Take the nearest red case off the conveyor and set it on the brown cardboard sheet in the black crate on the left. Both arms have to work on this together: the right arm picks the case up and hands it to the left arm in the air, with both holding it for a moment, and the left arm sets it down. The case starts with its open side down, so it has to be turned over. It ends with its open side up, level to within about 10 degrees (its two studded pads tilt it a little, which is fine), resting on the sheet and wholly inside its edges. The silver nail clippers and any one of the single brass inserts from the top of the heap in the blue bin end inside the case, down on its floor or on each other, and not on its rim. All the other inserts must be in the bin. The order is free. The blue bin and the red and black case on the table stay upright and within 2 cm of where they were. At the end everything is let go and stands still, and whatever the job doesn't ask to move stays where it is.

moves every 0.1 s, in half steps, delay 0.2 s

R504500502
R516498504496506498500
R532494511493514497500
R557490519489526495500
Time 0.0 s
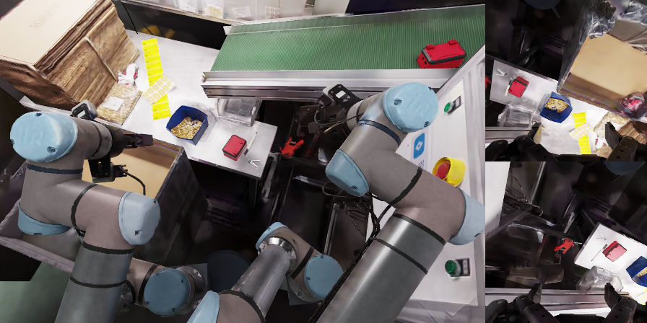C564 R559646347493587548401498489088 L421646335497587549400501492087

R580486531483536493500
R605482540482546491500
R625478553479556487500
R644474565481566484500
R659470577480574479500
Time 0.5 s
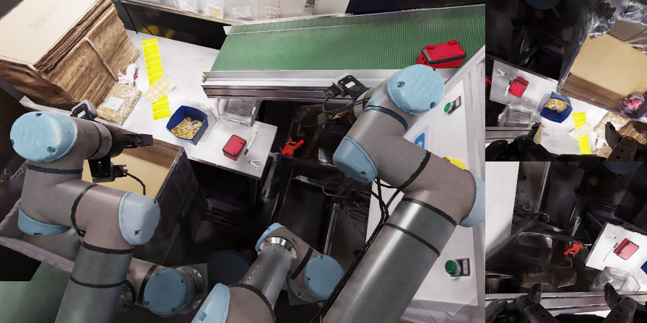C564 R568645350502590543400501503088 L421646335497587549400501492087

R670466591484580476500
R678464605490586470500
R681462619496590466500
R679462629503592460500
R672464639509592456500
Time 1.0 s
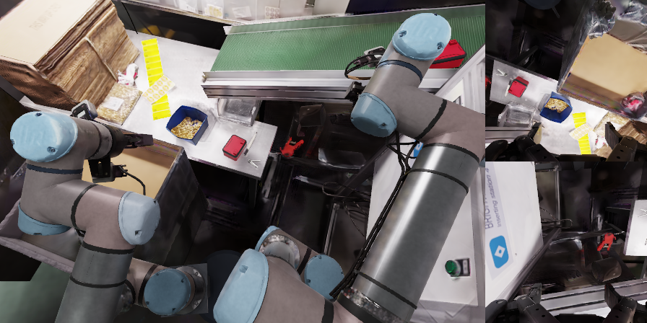C564 R592641361525592528409513540088 L421646335497587549400501492087

R660464647517592453500
R646466652522588451500
R630470652529584449500
R611474651534578449500
R594478646536570448500
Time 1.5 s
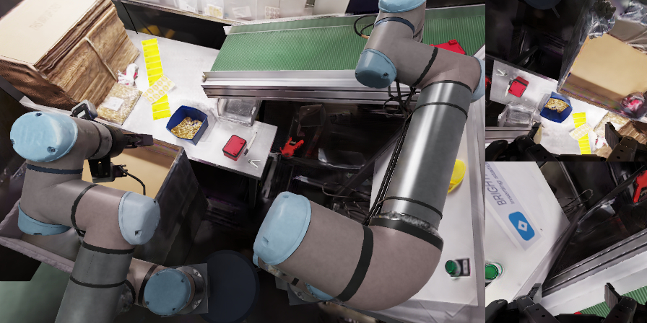C564 R617635382555582513443527577088 L421646335497587549400501492087

R575482639537562450500
R557486627538554453500
R543490612537546457500
R531492594532538463500
R519494575527530470500
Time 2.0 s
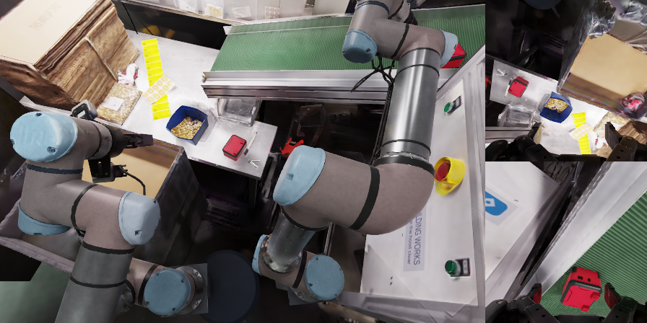C564 R631632403577564502481521596088 L421646335497587549400501492087

R512496555520522478500
R507498535512514486500
R504500521508508490500
R502500512504504495500
R500500506
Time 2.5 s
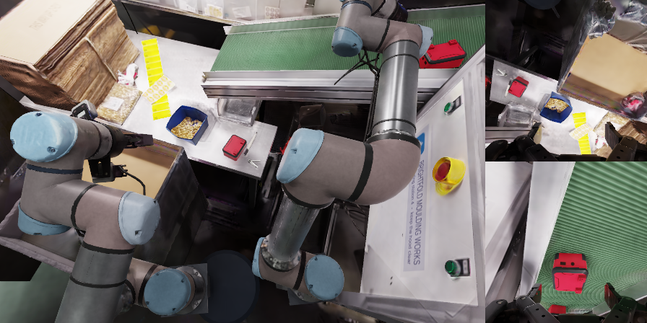C564 R634631414586552497498509600088 L421646335497587549400501492087

R500500504
hold
hold
hold
hold
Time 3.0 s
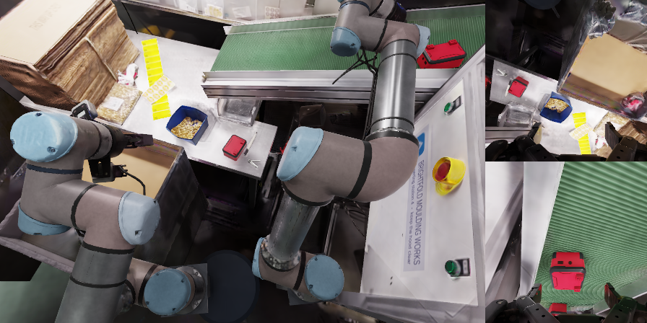C564 R634631415586550496499508600088 L421646335497587549400501492087

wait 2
R508506497
R517510494
R526516493
R534520490
R538520492
R539520490
R541520491
R541522491
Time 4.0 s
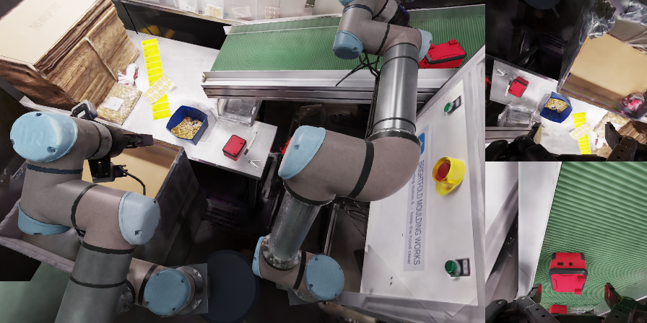C564 R638633414586550496499508600088 L421646335497587549400501492087

R541522491
R542522491
R542522493
R543520496
R543520496
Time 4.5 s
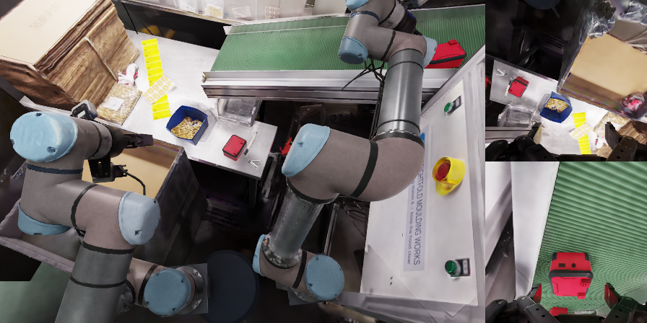C564 R644636413586550497499508600088 L421646335497587549400501492087

R542520498
R542520498
R542520498
R544518498
R544518498
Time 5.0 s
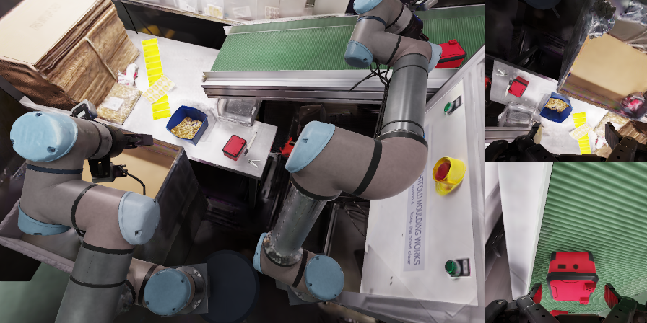C564 R650638412586550497499508600088 L421646335497587549400501492087

R540516497
R536516497
R527512498
R522510498
R513508499500500500460
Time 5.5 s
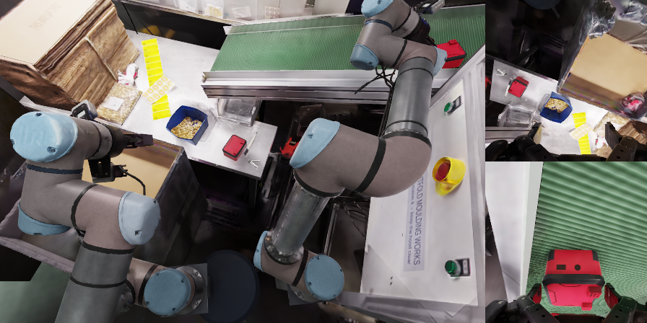C564 R656640412586550497499508600088 L421646335497587549400501492087

R509506499500500500460
R505506498500500500460
R503504499
R503504499498500499460
R503504499498500499460
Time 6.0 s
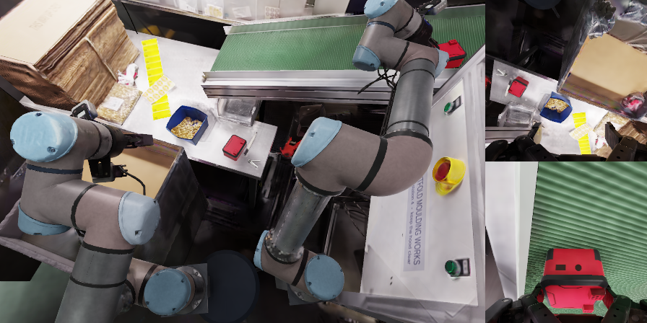C564 R658641412586550497499508600080 L421646335497587549400501492087

R503504499498500499460
R503504499500500500460
R501504498
R501504498
R501504498
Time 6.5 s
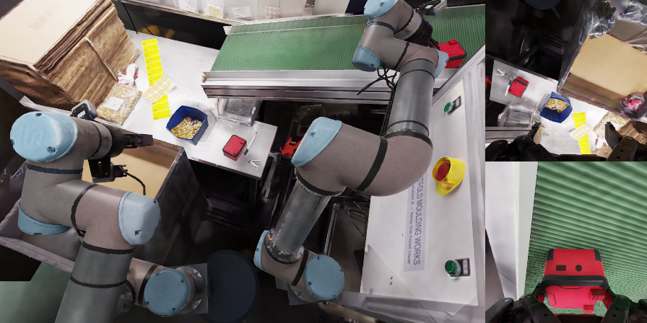C564 R658641412587550497499508600079 L421646335497587549400501492087

R501504498
R483492493497498507490
R467480486496498516490
R436460476493496527490
R410440468492494536490
R390420462492492542490
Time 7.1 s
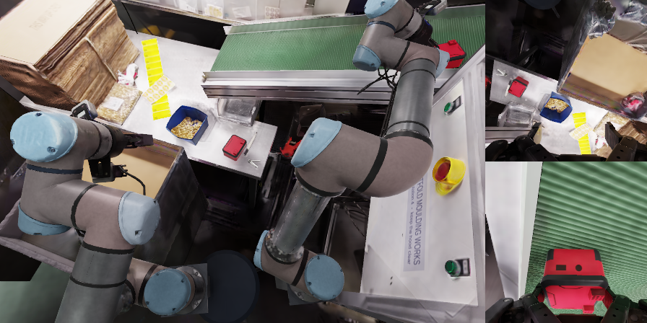C564 R657641412585552497499509600079 L421646335497587549400501492087

R378412455492492546490
R386418456491492544490
R396424458492494540490
R426444465493496527460
R500500500500500500460
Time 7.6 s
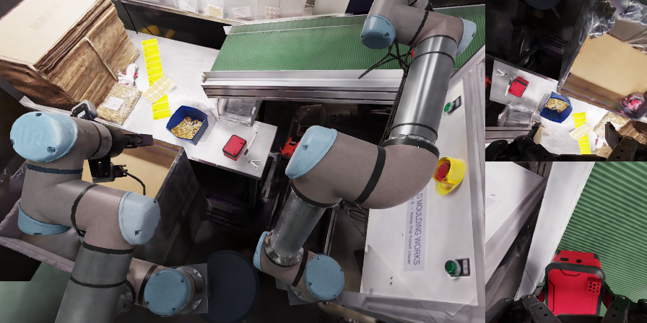C564 R642631407573568497493512599077 L421646335497587549400501492087

R500500500500500500460
R511500511502500496460
R510490523500502494460
R508484529500502496460
R505482526500502496460
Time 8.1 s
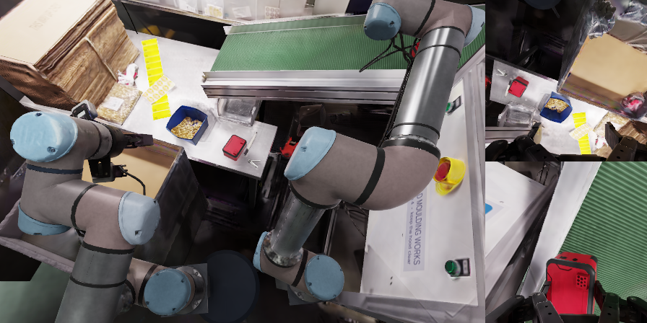C564 R640629407570571498491512599061 L421646335497587549400501492087

R499484519501500498460
R497488512501500498460
R498494506500500500460
R498496504500500500470
R499496502500500500483
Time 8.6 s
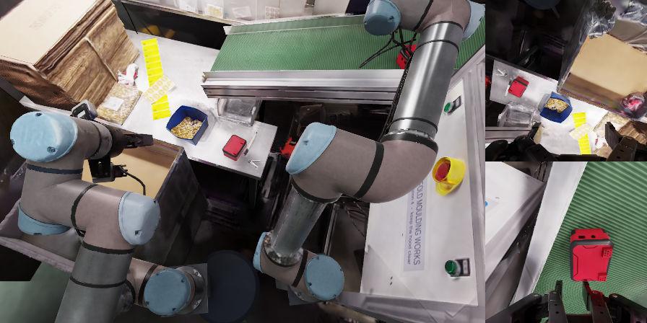C564 R641627411572570497492512599024 L421646335497587549400501492087

R497498501500500500488
R498498499500500500493
hold
hold
hold
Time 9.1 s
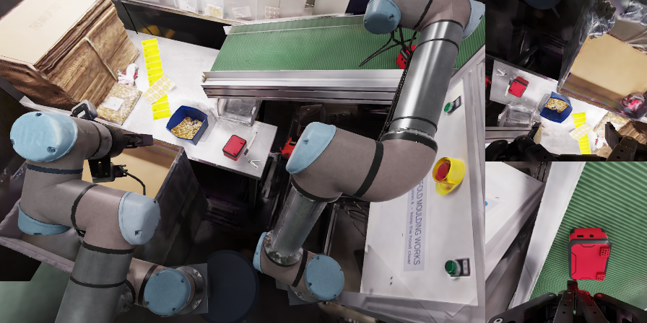C564 R640627411572570497492512599000 L421646335497587549400501492087

R497504503501498498540
R491506505502498494540
R484514508502496490540
R476516512502496486540
R471520512502496486540
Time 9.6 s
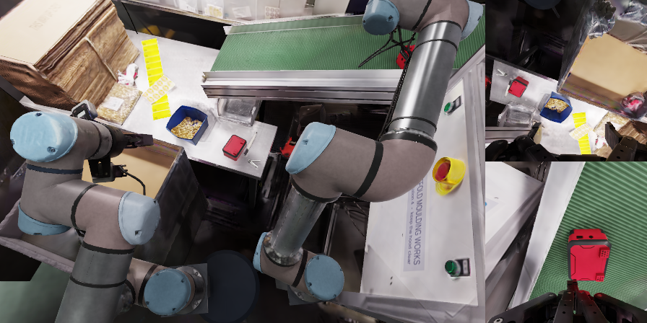C564 R640627411572569498492512599004 L421646335497587549400501492087

R471522514502494484540
R474518511501496487540
R476518512501496487540
R477516510503496488540
R478516511503496488533
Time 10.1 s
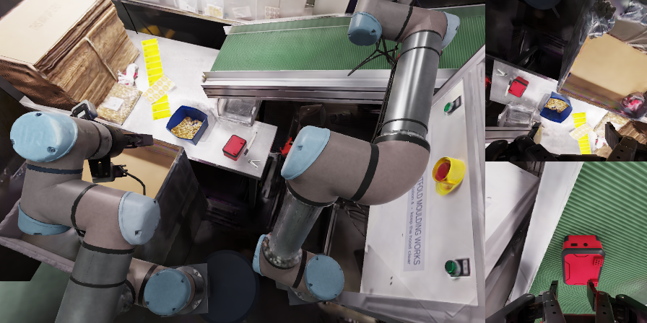C564 R636631413577564500490512599049 L421646335497587549400501492087

R484512507502496490518
R484510507501496492508
R484510507501498492506
R484510507501498492500
R484510507501498492500
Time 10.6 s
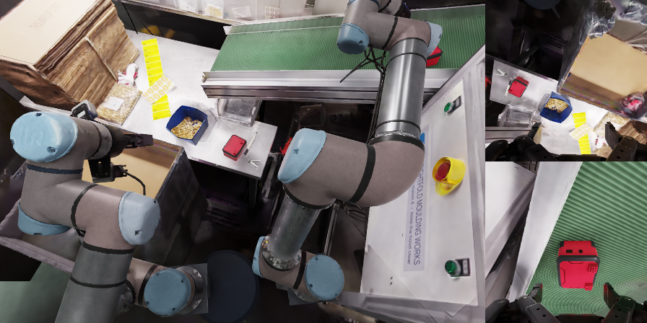C564 R633633415580559502489512599087 L421646335497587549400501492087

R487510506500498494500
R488508504500498494500
R490508504500498494500
R490508504
R490506504
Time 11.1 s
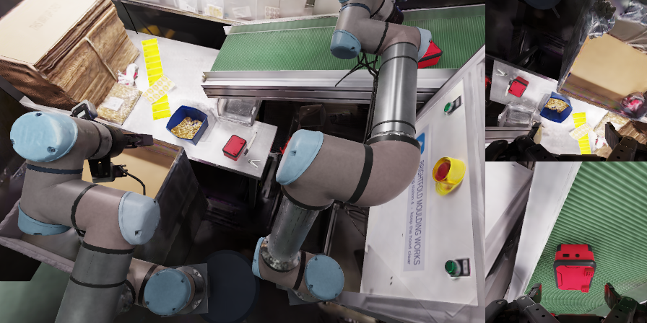C564 R631635416583556503489512599088 L421646335497587549400501492087

R492506503502498496500
R492506503
R494506504502498496500
R495506502
R495504502500498496500
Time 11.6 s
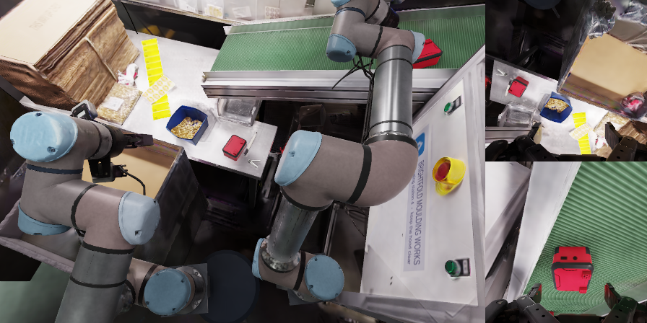C564 R630636417584554504488511599088 L421646335497587549400501492087

R495504502
R495504502
R495504502
R495504502502498496500
R495506502
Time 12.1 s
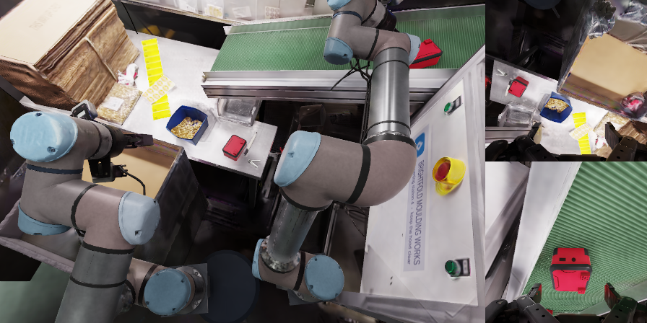C564 R629636417585553505488511599088 L421646335497587549400501492087

R495506502
R495506502
R495504502499500497500
R496502500
hold
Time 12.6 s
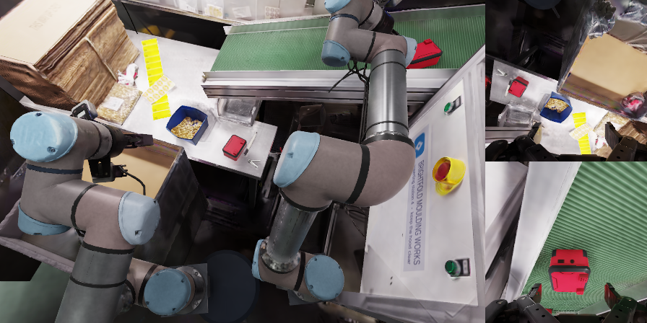C564 R628637418585552505487511599088 L421646335497587549400501492087

R497504501
R499504502
R500504500
R500504500
hold
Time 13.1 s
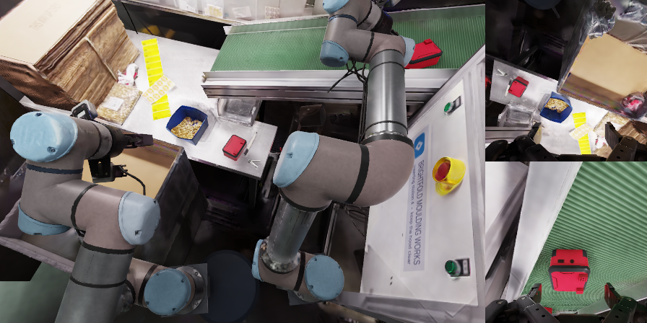C564 R628637418586551505487512599088 L421646335497587549400501492087

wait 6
R509506499
R517514496501498498500
R526522495
R533526494
R537526494
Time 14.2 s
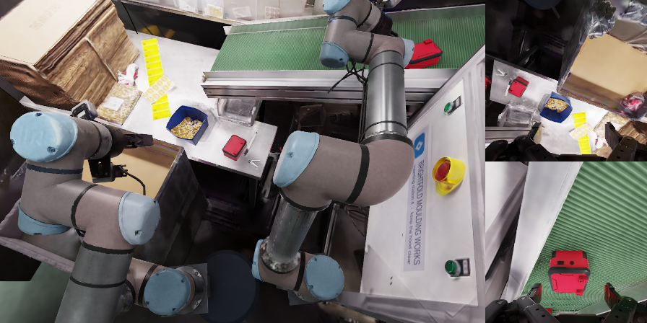C564 R628638418586551505487512598088 L421646335497587549400501492087

R538524496
R542522498
R543520500
R544520503
R546518504
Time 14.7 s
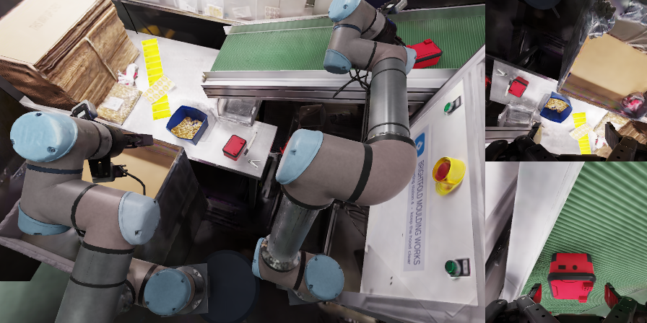C564 R634642417586550506486512598088 L421646335497587549400501492087

R546518504
R546518504
R542516504
R535514504
R527510502
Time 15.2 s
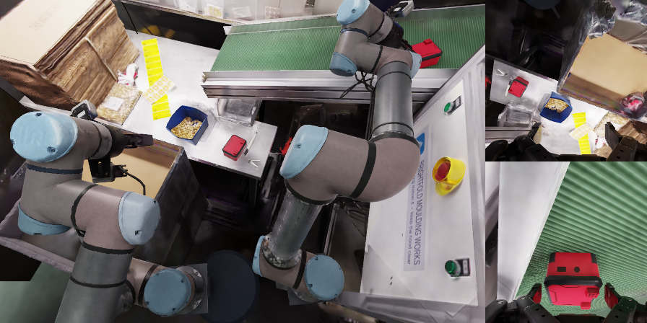C564 R640644417586550506486512598088 L421646335497587549400501492087

R523506503
R514502502502498501460
R510500502502498501460
R506500500502498501460
hold
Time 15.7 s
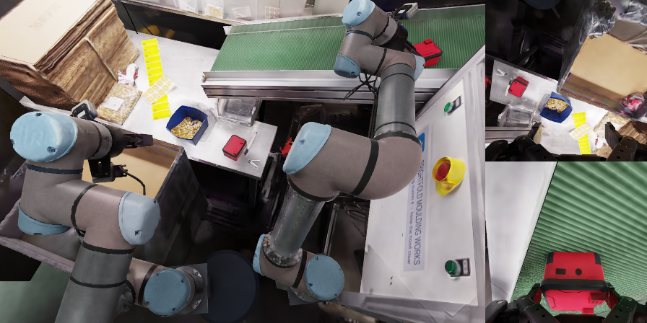C564 R644646418586550506486512598088 L421646335497587549400501492087

R503500499500500500460
R501500498500500500460
R501500498500500500460
hold
hold
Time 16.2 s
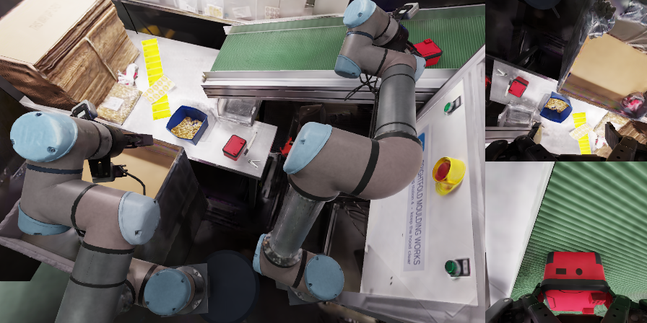C564 R644646418586550507486511598080 L421646335497587549400501492087

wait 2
R483488500498500504490
R466476499497500507490
R434454499495500513490
R406434498495498517490
R387418497495498522490
R374412496495498524490
R383416496495498522490
R394424496496498520490
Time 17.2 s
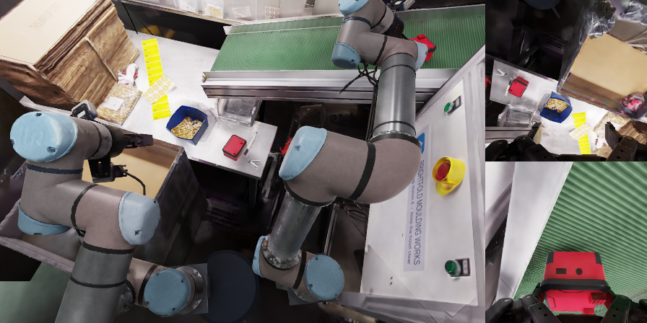C564 R635640418582557506484513598080 L421646335497587549400501492087

R424444495497498514490
R452462496499498508490
R474476496
R486484497
R493488497
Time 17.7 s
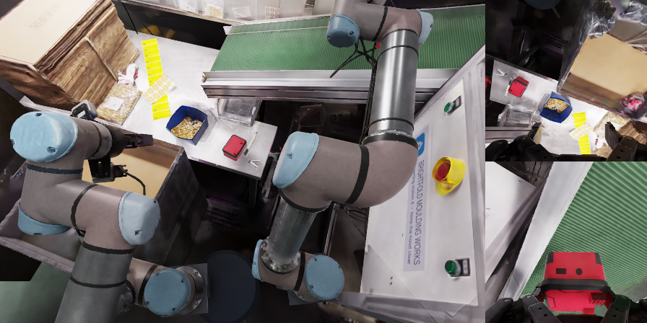C564 R621631418577564505482513597080 L421646335497587549400501492087

R496490498
R498492499
R498496499
R500498500
hold
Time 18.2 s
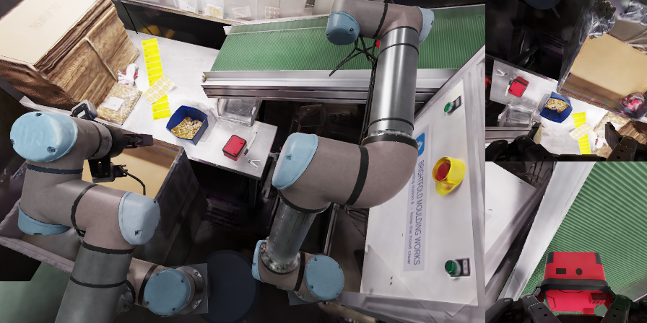C564 R620630418576564506482513597080 L421646335497587549400501492087

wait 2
R496502498499500502490
R483506495496498509490
R462512487492494519490
R432518477488488530490
R399524461483484541490
R365526443478480554490
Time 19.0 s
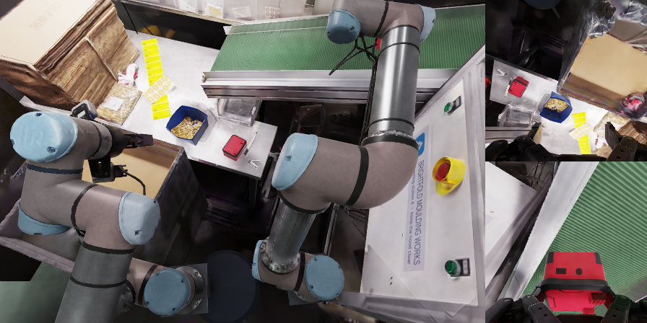C564 R618630417574567506480514597080 L421646335497587549400501492087

R333526422476476564490
R303520396472476575490
R273508369469478582490
R317502391476484566490
R300490371474486569490
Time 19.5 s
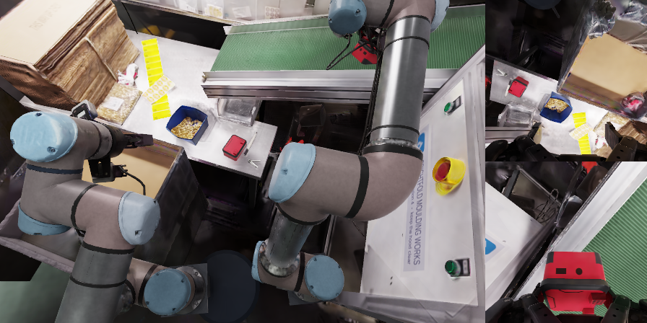C564 R597634408552586504466516593080 L421646335497587549400501492087

R284474352474488574490
R327476378479490558490
R302460355477492566490
R286442335475496572490
R328450365479498558490
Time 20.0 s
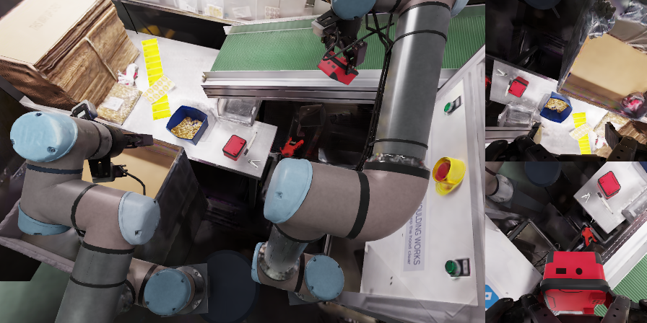C564 R567632389517598494453513587080 L421646335497587549400501492087

R311432350476500564490
R304416340476502566490
R345430372481502553490
R336418362480504554490
R340410362480508554490
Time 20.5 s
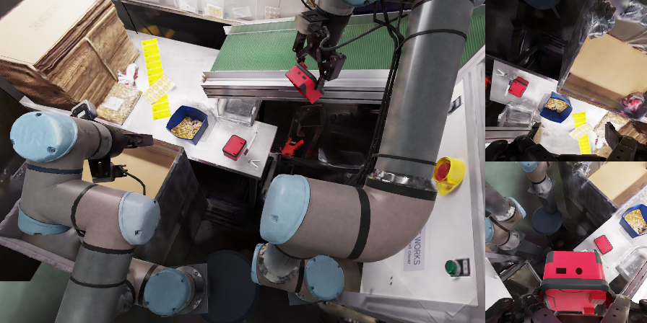C564 R538624367484597483449507586080 L421646335497587549400501492087

R340402362480510554490
R350402370481510553490
R374414391484510545490
R408434417486508533490
R441456448492504520490
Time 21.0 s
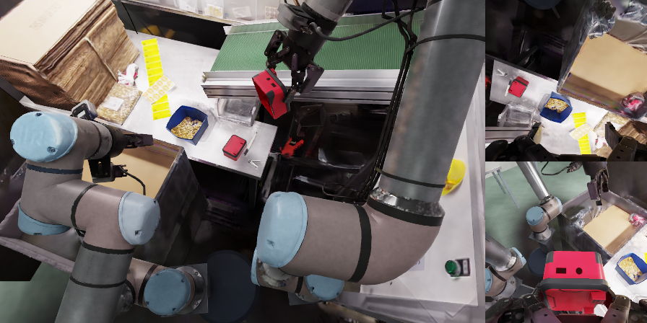C564 R517612348460588475451502587080 L421646335497587549400501492087

R467474469495502511490
R483486484498502506490
R490494492
R495496496
hold
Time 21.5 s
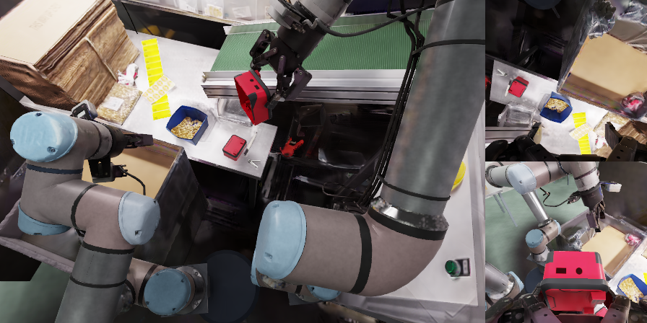C564 R505604338447580472453500588080 L421646335497587549400501492087

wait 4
L503500503
L511498511503502497500
L523494522507506494500
L541490538513510488500
L559486552519514484500
L578480564525518480500
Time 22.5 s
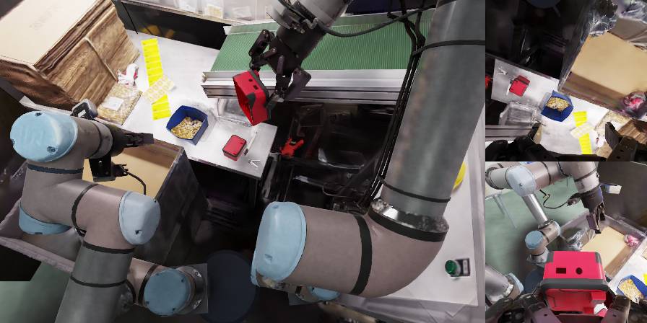C564 R505603338447580472454500589080 L422646336498587550400502493087

L593472574529522477500
L608464579535526473500
L620454581538530470500
L632446579543534468500
L639438572546538467500
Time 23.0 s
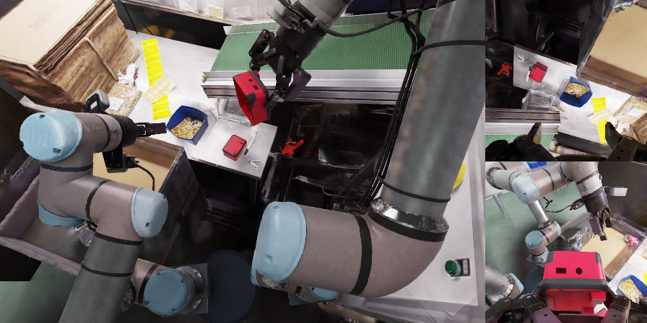C564 R505603338447580472454500589080 L434642346512579560401513503087

L644430561550542466500
L647422547552544467500
L647418532554548468500
L644414513556548469500
L639412494558550469500
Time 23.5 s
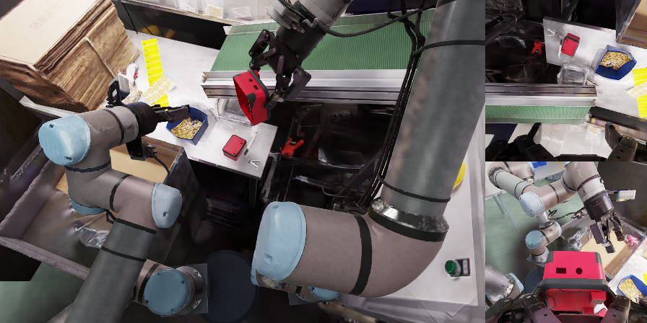C564 R505603338447580472454500589080 L455633356537558572407526527087

L631414475560550470500
L623418457561550473500
L612424442560550475500
L600430428558548478500
L588438417556546479500
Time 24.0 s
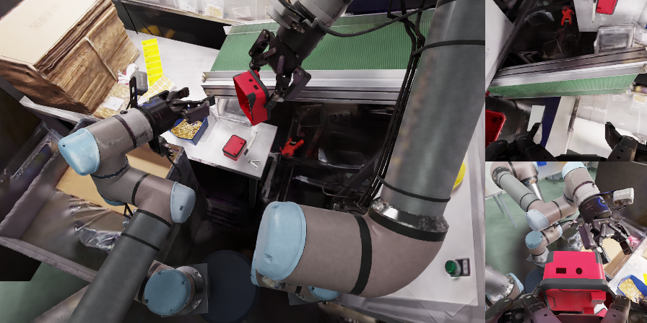C564 R505603338447580472453500589080 L475619356563528572423527557087

L577448411552542482500
L565458408549538485500
L554466410546534488500
L543474416541530489500
L535482426534526490500
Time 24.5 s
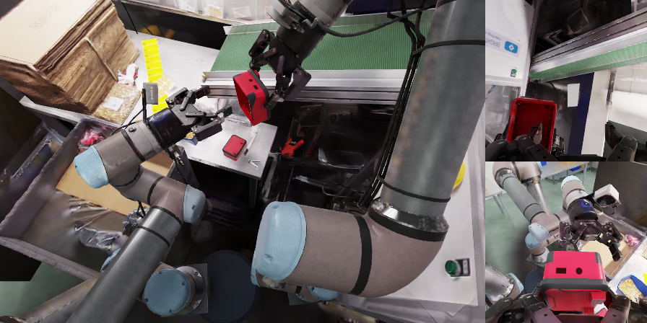C564 R505603338447580472453500589080 L488610344580501560441514579087

L525488439526520493500
L518494456519514495500
L509496471512510496500
L507500483507506499500
L504500491
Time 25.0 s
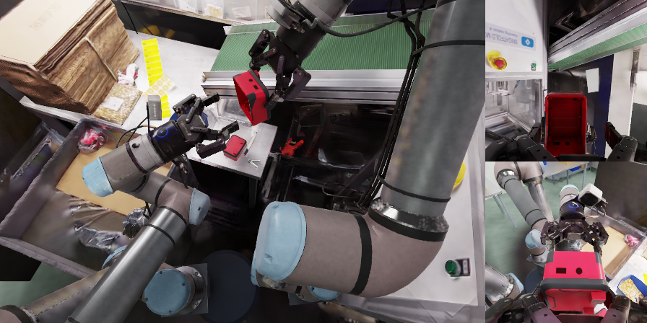C564 R505603338447580472453500589080 L493607334587488548452502587087

L502502496
hold
hold
hold
hold
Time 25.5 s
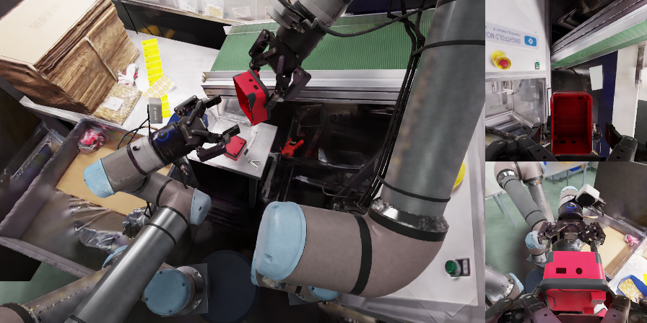C564 R505603338447580472454500589080 L494607332588486546453500589087

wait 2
L511498505
L520498510
L520498510
L525498512
L525496512
L525496512
L527496513
